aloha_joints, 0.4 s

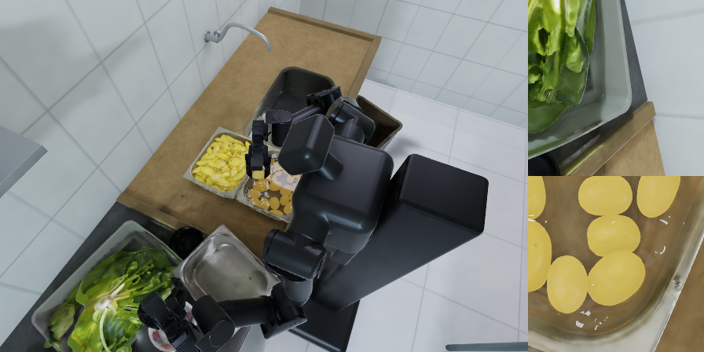R joints -25 -53 49 -135 32 40 91, 293 -149 139, -7 18 -98, 92 39 1, 52. L joints 4 7 47 -130 -30 47 -91, 379 434 242, 76 -32 -57, -39 -92 0, 103. Camera -13 443 1281, 21 -45 -86, -90 -43 0
[0.064, 0.124, 0.816, -2.275, -0.526, 0.819, -1.582, 1.00, -0.436, -0.931, 0.859, -2.353, 0.561, 0.706, 1.585, 0.50]

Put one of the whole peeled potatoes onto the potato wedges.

[0.064, 0.124, 0.816, -2.275, -0.526, 0.819, -1.582, 1.00, -0.594, -0.848, 0.883, -2.161, 0.463, 0.703, 1.561, 0.44]
